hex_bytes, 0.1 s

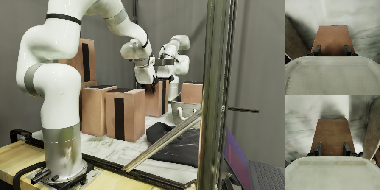R 128 164 1145, -25 89 -37, 84 0 -55, 50. L 38 166 1003, 22 92 32, -83 1 55, 51. Camera 330, 0 19 98, 100 0 0

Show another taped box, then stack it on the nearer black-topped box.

7B68187A18177AD8426FA7DE81478F81379A83270F
